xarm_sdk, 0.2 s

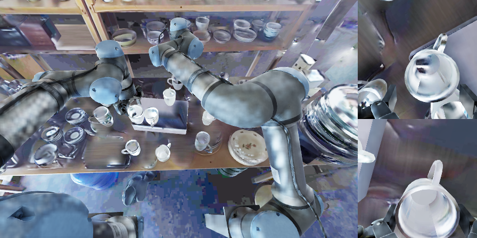R 758 -42 129, -1 0 -100, 97 23 -1, 75. L 494 182 181, -1 0 -100, 81 -59 0, 79. Camera 69 -3 763, 53 -4 -85, -4 -100 2
right.set_servo_cartesian([758.0, -41.8, 128.5, -179.5, -0.1, 103.3])
right.set_gripper_position(729)
left.set_servo_cartesian([494.4, 182.4, 181.2, -179.8, 0.3, 54.1])
left.set_gripper_position(764)

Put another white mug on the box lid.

right.set_servo_cartesian([726.7, -46.1, 206.8, -179.9, 0.0, 81.8])
right.set_gripper_position(342)
left.set_servo_cartesian([442.7, 186.4, 188.9, -180.0, 0.2, 79.2])
left.set_gripper_position(763)
